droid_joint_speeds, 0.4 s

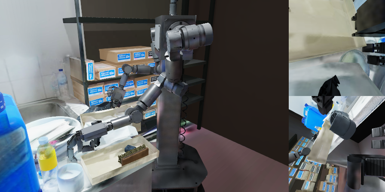R joints -98 105 -107 100 165 73 100, 399 -155 44, 22 98 0, 14 -3 99, 113, tips -60 -33 151, -97 -161 147, -73 -182 144, -6 -90 64. L joints -79 -125 -129 79 -139 -34 0, 453 413 20, -1 -5 -100, 68 73 -4, 73, tips -57 74 135, -82 170 130, -48 174 130, -11 105 32. Torso joints 123. Base. Camera 223 1184 581, -5 -94 -34, -100 5 0

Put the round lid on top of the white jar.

[0.00, 0.00, 0.00, 0.00, 0.00, 0.00, 0.00, 0.09, 0.000, 0.000, 0.000, 0.000, 0.000, 0.000, 0.000, 0.000, 0.000, 0.000, 0.000, 0.000, 0.11, -0.07, 0.09, 0.25, 0.14, 0.18, -0.16, 0.50, 0.001, 0.002, -0.002, 0.000, 0.000, 0.000, 0.010, -0.022, -0.001, 0.000, 0.000, 0.000, 0.000, 0.000, 0.000, -0.002]
